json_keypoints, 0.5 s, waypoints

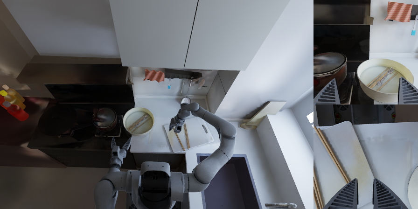R 482 -143 123, 1 17 -99, 8 98 17, 32. L 348 255 236, 94 -1 -33, 1 -100 3, 119. Camera -139 9 1412, 57 -1 -82, 2 -100 2
{"right": {"points": [480.3, -163.8, 241.2, 479.4, -168.9, 118.5, 483.8, -117.9, 127.4]}, "left": {"points": [234.4, 255.2, 275.5, 348.0, 185.2, 238.1, 347.3, 324.0, 233.8]}}

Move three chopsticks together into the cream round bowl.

{"right": {"points": [411.7, -294.5, 185.0, 414.1, -321.5, 65.1, 409.6, -267.8, 65.0]}}
